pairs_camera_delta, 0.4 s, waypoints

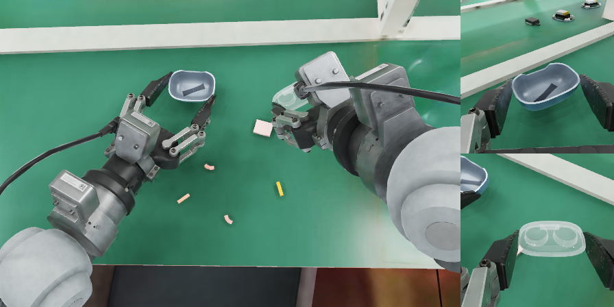R 84 -72 663, -25 -33 91, 87 -48 7, 61. L -52 -86 704, 49 -72 49, 87 47 -17, 62. Camera 699, -7 -23 -97

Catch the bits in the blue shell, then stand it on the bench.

R: position x=-2 y=-1 z=-2 rotation rx=-0.9 ry=+2.6 rz=+4.4 grip=-16 | L: position x=+7 y=+61 z=-23 rotation rx=-0.1 ry=+0.1 rz=-0.5 grip=-17
